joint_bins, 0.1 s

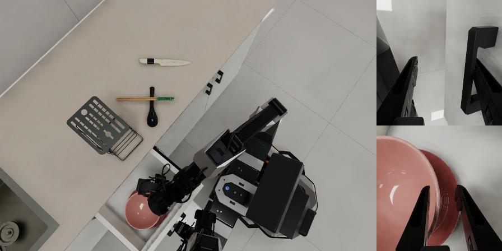R joints 67 150 -102 4 -25 43, 296 162 -108, 61 36 -70, 32 -93 -20, 27. L joints -73 114 -9 -9 27 -157, 102 235 -144, 37 21 -90, 92 -18 34, 61. Camera 174 37 802, 11 -20 -97, -88 -47 0

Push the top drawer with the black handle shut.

129 121 127 136 127 129 68 127 115 128 134 129 136 144
